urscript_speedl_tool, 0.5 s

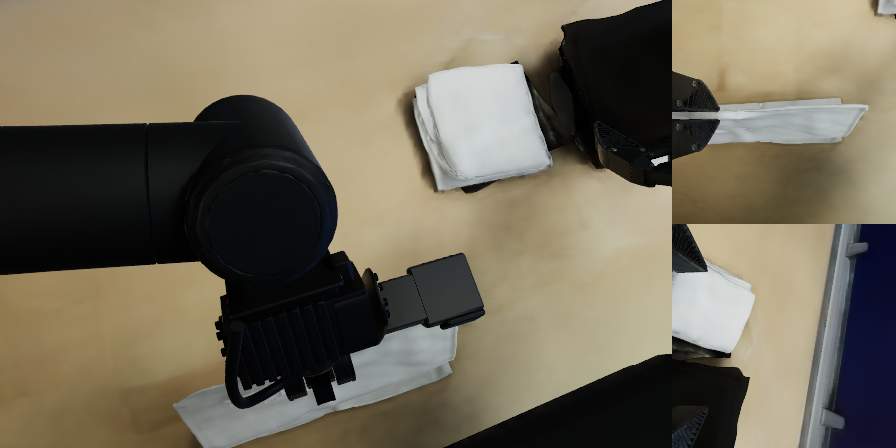R 310 631 323, -42 59 70, 85 -3 53, 108. L -20 641 53, 0 100 -1, 30 -1 -95, 8. Camera 856, 0 96 28, 100 0 0

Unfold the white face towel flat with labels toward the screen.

speedl(in_tool([0.000, 0.000, 0.000, 0.00, 0.00, 0.00]), a=5) # right
rq_move(0) # right
speedl(in_tool([0.000, -0.131, 0.003, 0.01, 0.00, 0.01]), a=5) # left
rq_move(255) # left
